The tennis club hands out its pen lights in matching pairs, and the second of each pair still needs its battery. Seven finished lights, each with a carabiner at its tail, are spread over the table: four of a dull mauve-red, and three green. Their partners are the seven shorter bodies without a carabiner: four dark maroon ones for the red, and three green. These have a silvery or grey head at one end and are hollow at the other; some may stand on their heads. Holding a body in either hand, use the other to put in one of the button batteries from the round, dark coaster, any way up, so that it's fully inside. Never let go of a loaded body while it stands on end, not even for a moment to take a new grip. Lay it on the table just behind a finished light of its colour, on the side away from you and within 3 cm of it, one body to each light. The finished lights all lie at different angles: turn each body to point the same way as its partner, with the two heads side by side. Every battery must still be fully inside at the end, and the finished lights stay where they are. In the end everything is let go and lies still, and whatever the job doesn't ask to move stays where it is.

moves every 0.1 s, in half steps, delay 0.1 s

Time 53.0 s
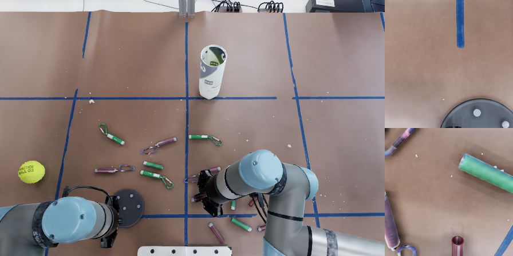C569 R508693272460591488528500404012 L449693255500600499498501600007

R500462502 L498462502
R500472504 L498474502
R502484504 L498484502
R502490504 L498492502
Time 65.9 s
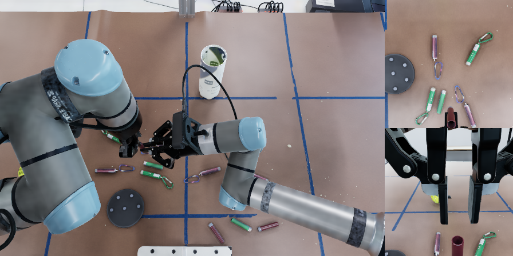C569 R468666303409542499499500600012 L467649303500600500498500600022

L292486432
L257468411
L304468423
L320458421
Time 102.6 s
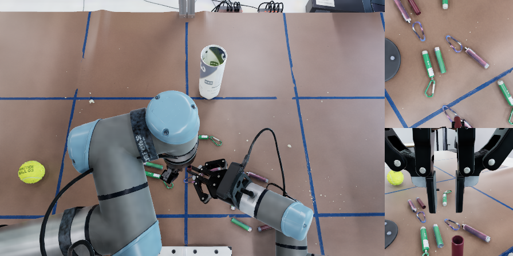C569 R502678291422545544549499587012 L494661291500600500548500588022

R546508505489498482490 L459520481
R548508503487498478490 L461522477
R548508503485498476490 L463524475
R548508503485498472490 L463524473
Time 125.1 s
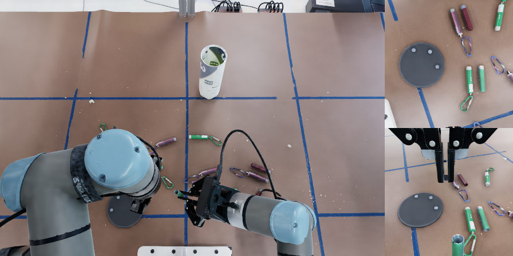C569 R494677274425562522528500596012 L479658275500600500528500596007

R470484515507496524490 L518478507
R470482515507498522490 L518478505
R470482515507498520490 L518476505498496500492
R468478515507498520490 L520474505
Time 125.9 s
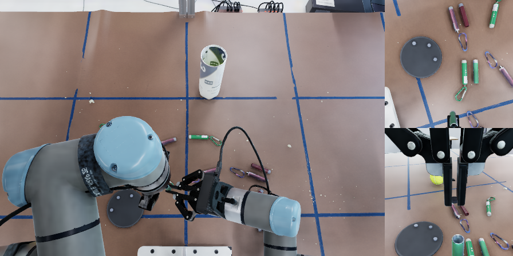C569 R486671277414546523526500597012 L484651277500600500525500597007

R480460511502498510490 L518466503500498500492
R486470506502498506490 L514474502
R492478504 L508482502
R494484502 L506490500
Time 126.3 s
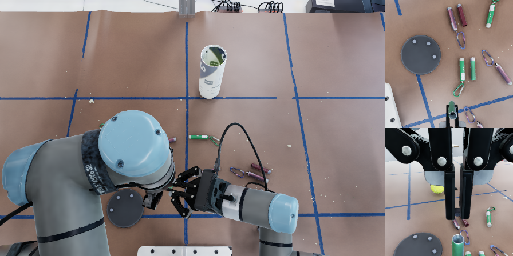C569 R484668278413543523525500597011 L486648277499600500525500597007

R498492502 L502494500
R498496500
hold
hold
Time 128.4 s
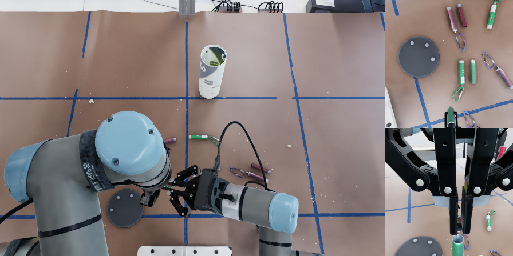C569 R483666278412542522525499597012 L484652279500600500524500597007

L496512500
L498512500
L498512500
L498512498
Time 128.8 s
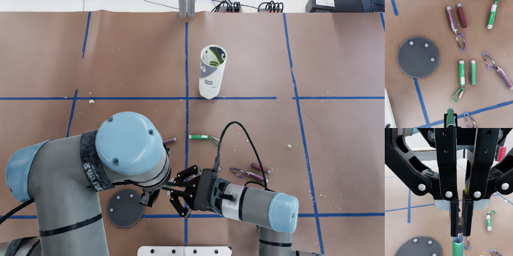C569 R483666278412542522524499597012 L483652279500600500524500597007

L498514498
L498514498
L498514498
L498514498
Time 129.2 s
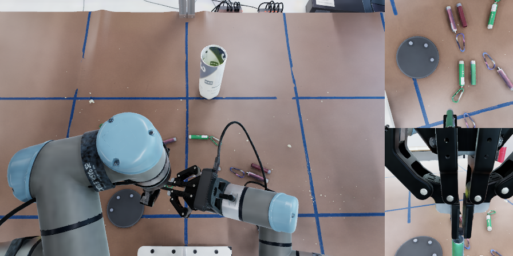C569 R483666278412542522524499597012 L483653279500600500524500597007

L498512498
L498510498
L498508496
L498508496
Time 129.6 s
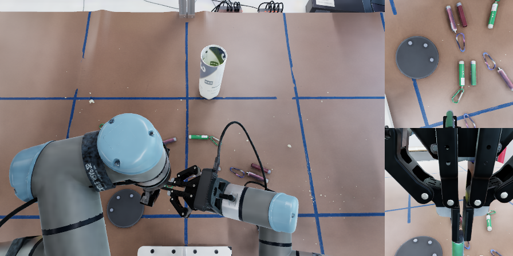C569 R483666278412542522524499597012 L483654279500600500524500597007

L498506496
L500504498
hold
hold
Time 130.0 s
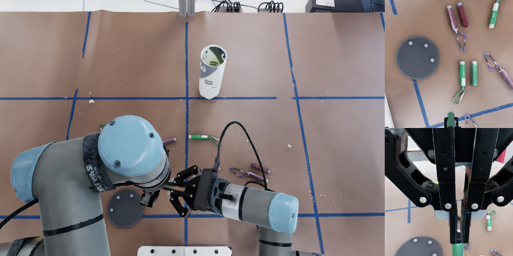C569 R483666278412542522524499597012 L483655279500600500524500597007

hold
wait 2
L500498500500500500515
L500498500500500500515
L500486500500500500515
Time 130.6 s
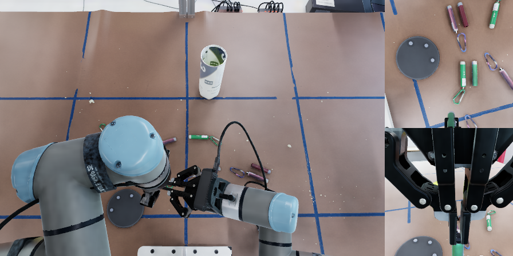C569 R483666278412542522524499597012 L483655278500600500524500597007

L500474500500500500515
L500464500500500500511
L500456502
L500464504
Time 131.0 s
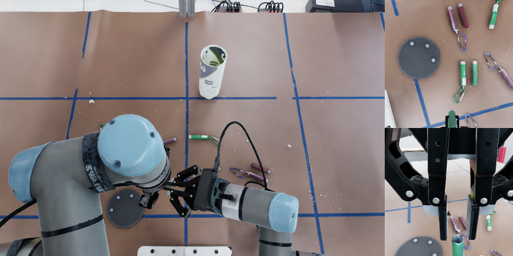C569 R483666278412542522524499597012 L483652278499600500524500597022

L500474502
L500484502
L500490502
L500494502
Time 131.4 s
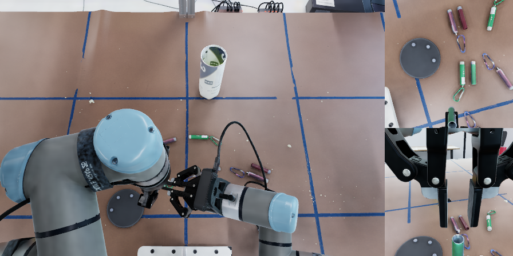C569 R483666278412542522524499597012 L483650278499600500524500597022

L498496502
hold
hold
hold
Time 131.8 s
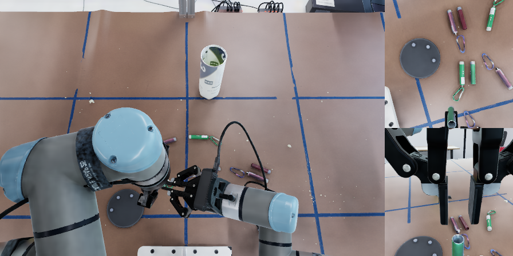C569 R483666278412542522524499597012 L483649278500600500524500597022

hold
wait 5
R506504512498516492490 L492498500
R511508524496530484490 L480494499
R515512534491544478490 L470492497
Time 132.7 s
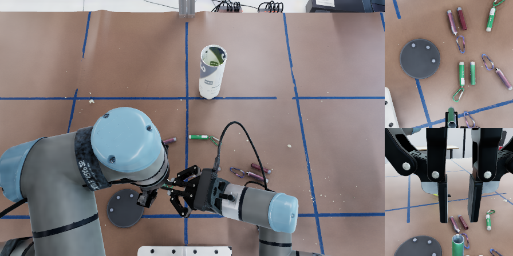C569 R484667279414544525527499596012 L482649278499600500524500597022

R517512540489552474490 L464490495
R519514541487556472490 L460492491
R521514541485558472490 L458494489
R521514539483560472490 L458496487
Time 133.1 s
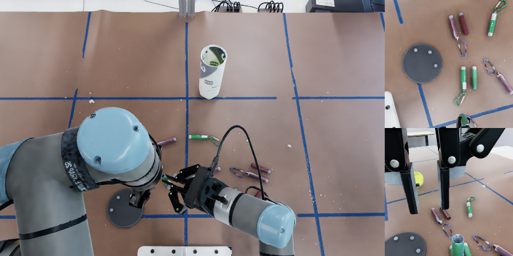C569 R486669284426554540548500588012 L478648278500600500524500597022

R519512539483560474490 L458500485
R519510539481560477490 L458502485
R519510537479560477490 L460506483
R519510537477560479490 L461510481
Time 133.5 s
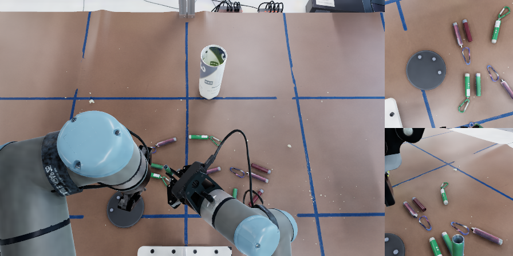C569 R488671288442564551566500575012 L473648277499600500524500597022

R519510537477560481490 L463514481
R517510536476560483490 L463518481
R519510539476562483490 L465520481
R519508539474562485490 L465522481
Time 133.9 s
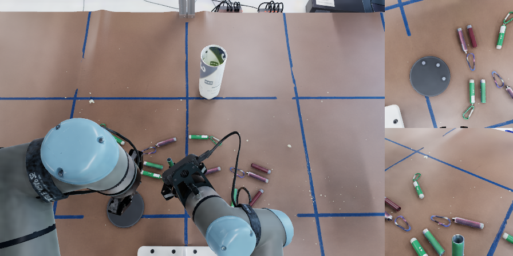C569 R490673292462574556582500557012 L469650275499600500524500597022

R519508537472562487490 L467524481
R519508537470562489490 L469526481
R517508536470560491490 L470528483
R517510536470560491490 L472530483
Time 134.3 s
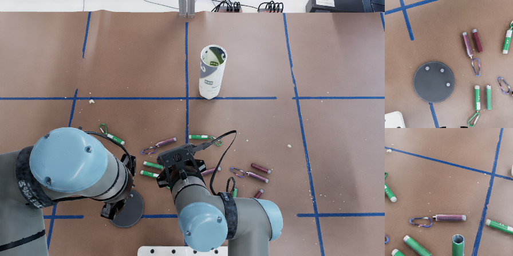C569 R492674297483583553595500531012 L464653272499600500524500597022

R519512535470560493490 L472532483
R517512536468562495490 L474532483
R517510536468562497490 L474534483
R517510536468562499490 L476534485
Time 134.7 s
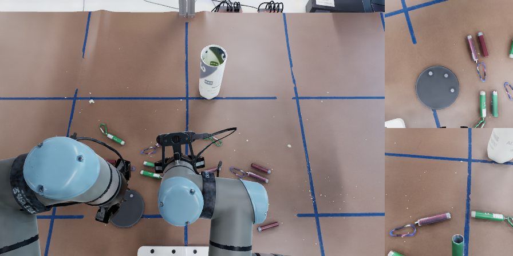C569 R494676301497590544600500507012 L460657271499600500524500597022

R517510536468562501490 L476534485
R515510534468562503490 L478536485
R515510534468562505490 L478538487
R515510534468560509490 L478540487
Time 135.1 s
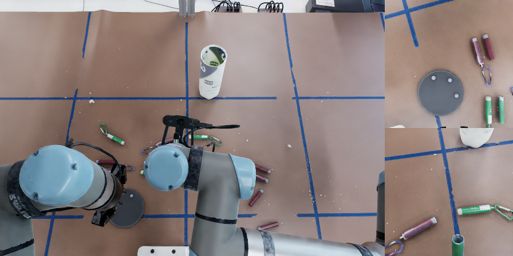C569 R496678304506594532599499484012 L458660269500600500524500597022

R513510534470560511490 L480540487
R513510536470560513490 L480540487
R513510536472560513490 L480540487
R511510536472562517490 L480540487
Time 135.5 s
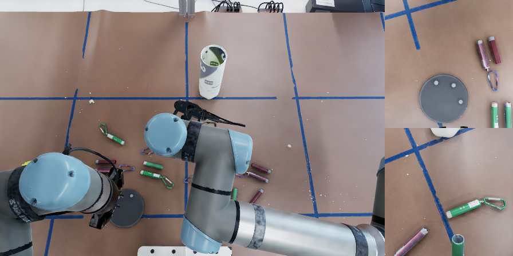C569 R498680309508598516590499457012 L455665268500600500524500597022

R511510536472562517490 L480540487
R511510536475562519490 L482542487
R511510538475560521490 L482542487
R511510538477560523490 L482542487
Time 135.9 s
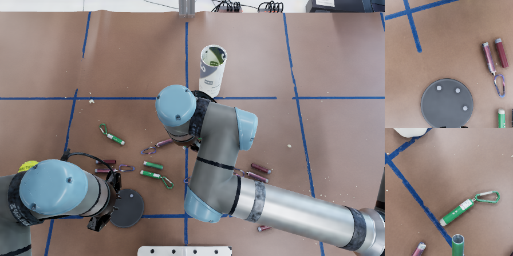C569 R499681312504600505578500438012 L453669266500600500524500597022

R515512538479560525490 L482542489
R515512538479560525490 L482542489
R515512538481560527490 L484542488
R511508530487546520490 L488532490
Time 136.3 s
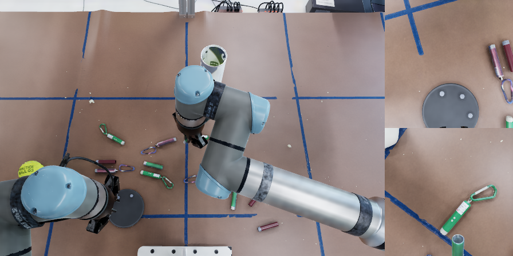C569 R501683316494600496561500420012 L451674265500600500524500597022

R511508530489544520490 L488530490
R511508528491542518490 L490530490
R511508528491538518490 L490528492
R511508528493538518490 L490528492
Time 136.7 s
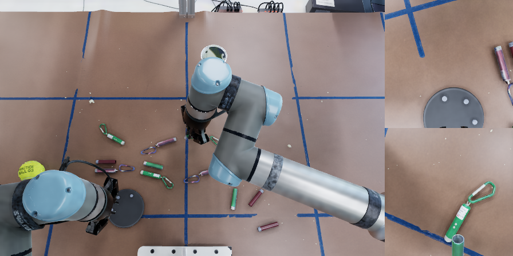C569 R502684319484598492544500410012 L449678264500600500524500597022

R511508526493536518490 L490526492
R509508526494534516490 L492526492
R509506522494530514490 L492522494
R509506522496528514490 L494520494
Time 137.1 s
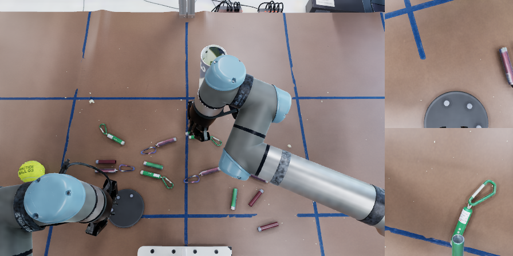C569 R503685322476597492530500405012 L448681264500600500524500597022

R509504520496526514490 L494520494
R509504520498524512490 L494518494
R507504518498522512490 L496518494
R506504516498520510490 L496516494
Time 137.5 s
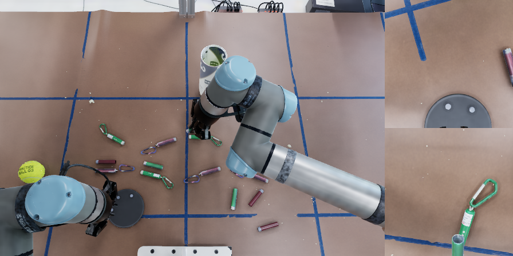C569 R503686325469595494518500402012 L447683263500600500524500597022

R506504516498518510490 L496514494
R506502514498514508490 L496512496
R506502512500512506490 L498510496
R506502512500512506490 L498510496
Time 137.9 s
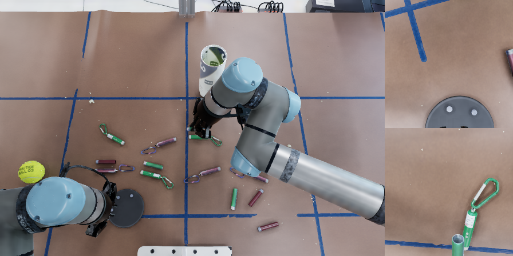C569 R504686326465594495512500401012 L446684263500600500524500597022

R504502510500512506490 L498510496
R504502512500512506490 L498510496
R504502512500512506490 L498510496
R504502512500510506490 L498508496
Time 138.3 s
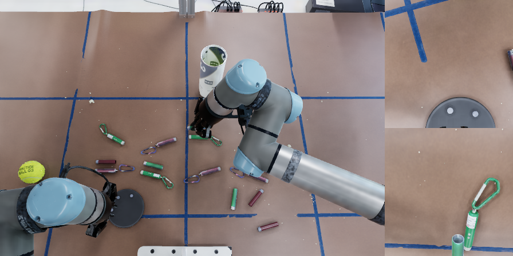C569 R504687327463593497507500400012 L446686263500600500524500597022

R504502512500510506490 L498508496
R506502512500510506490 L498508496
R506502512500510506490 L498510496
R506502512500510504490 L498510496
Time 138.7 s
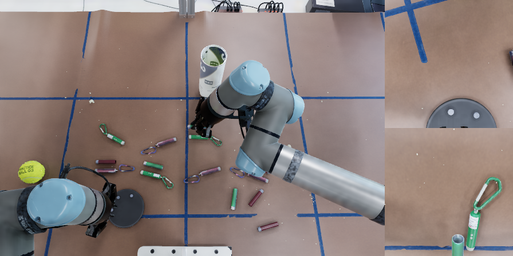C569 R504687328460592499503500400012 L446686263500600500524500597022

R504502512500512504490 L498510496
R504502510500510504490 L498508496
R504500508500508504490 L498506498
R504500506 L498504498
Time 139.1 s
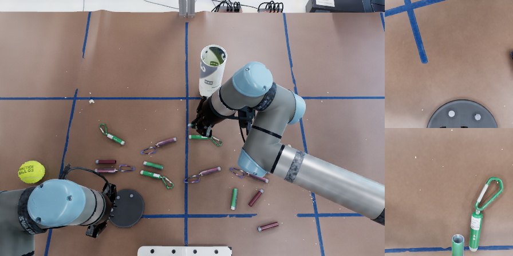C569 R505687329458591500498499400012 L446687262500600500524500597022

R502500504 L500504498
R502500504
R502500504
R502500504
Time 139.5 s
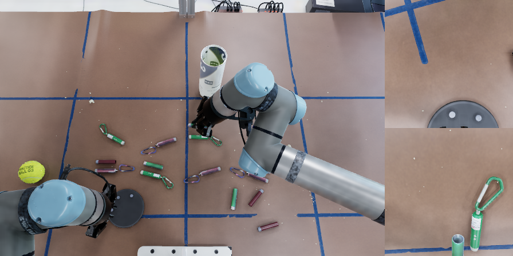C569 R505687329458591501497499400012 L445688262500600500524500597022

R502500504
hold
hold
hold
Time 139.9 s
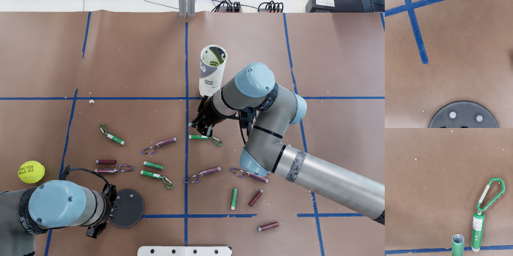C569 R505687329458591501497499400012 L445688262500600500524500597022

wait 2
R500510498
R500520500
R500528500500496500490
R498534498
R496532496
R496528494
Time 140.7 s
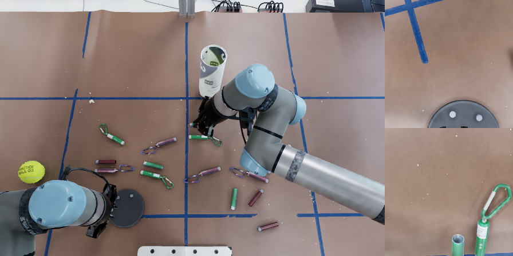C569 R506691330458591501498500400012 L446688262500600500524500597022

R496524494500496500490
R494522494
R494518494
R494518494
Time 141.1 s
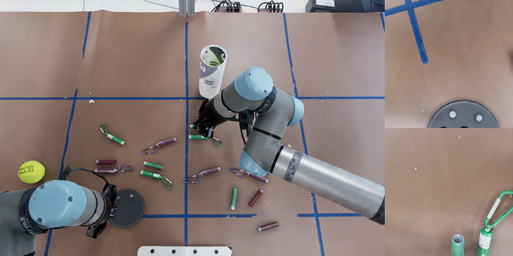C569 R506694330458591500499500400011 L446688262500600500524500597022

R494516496
R494514496
R494510496
R494508496
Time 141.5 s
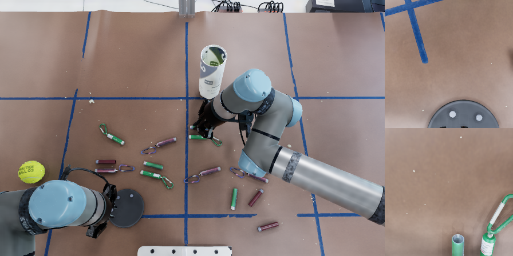C569 R506696330458591500499500400011 L446688262500600500524500597022

R494504494500498500514
R494502494
R494500494
R496500494
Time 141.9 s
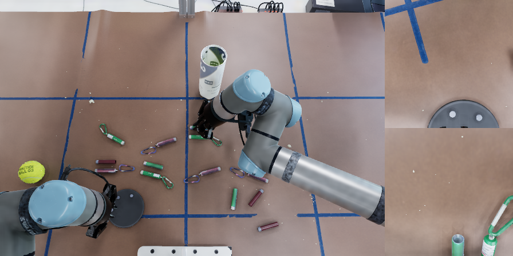C569 R506696330458591500500500400013 L446688262500600500524500597022

R496500496
R498500496500500500489
R498500498500500500490
R498500500500500500490
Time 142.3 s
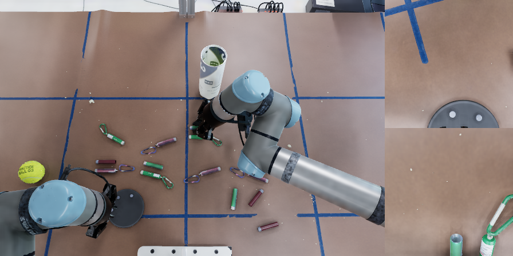C569 R505696329458591500500500400025 L446688262500600500524500597022

hold
hold
hold
hold
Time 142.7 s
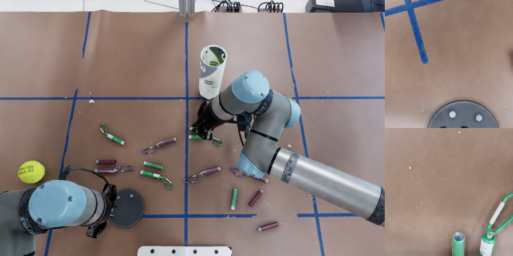C569 R505696329458591500500500400015 L446688262500600500524500597022

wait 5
R502498500
R502496500
R500484500
R500472500
R502462500
R502456500
